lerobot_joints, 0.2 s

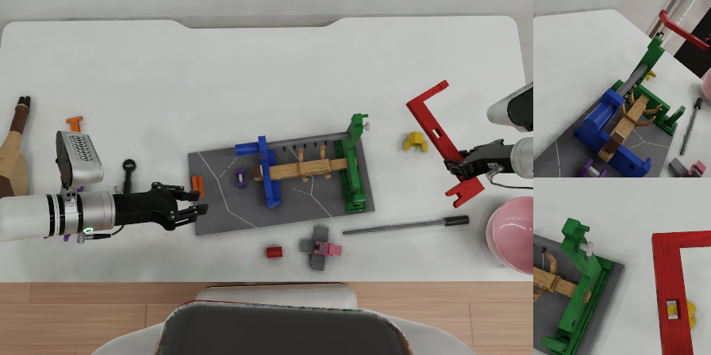R joints 18 53 -120 -98 89 55 -9, 320 -315 179, 23 24 -94, 52 -85 -9, 24. L joints -6 -72 123 90 56 51 -120, 254 133 188, 16 -80 -58, -74 -49 46, 27. Camera 145 3 861, 22 1 -98, -2 -100 -2
{"right_j1.pos": 17.5, "right_j2.pos": 53.0, "right_j3.pos": -119.6, "right_j4.pos": -98.1, "right_j5.pos": 88.5, "right_j6.pos": 55.2, "right_j7.pos": -8.7, "right_grip.pos": 41, "left_j1.pos": -6.0, "left_j2.pos": -72.5, "left_j3.pos": 123.2, "left_j4.pos": 89.7, "left_j5.pos": 55.7, "left_j6.pos": 50.6, "left_j7.pos": -119.7, "left_grip.pos": 47}

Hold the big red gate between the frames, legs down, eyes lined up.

{"right_j1.pos": 16.5, "right_j2.pos": 51.3, "right_j3.pos": -117.5, "right_j4.pos": -102.7, "right_j5.pos": 92.1, "right_j6.pos": 55.9, "right_j7.pos": -11.4, "right_grip.pos": 0, "left_j1.pos": -6.7, "left_j2.pos": -74.1, "left_j3.pos": 125.4, "left_j4.pos": 90.6, "left_j5.pos": 55.5, "left_j6.pos": 48.6, "left_j7.pos": -124.8, "left_grip.pos": 45}
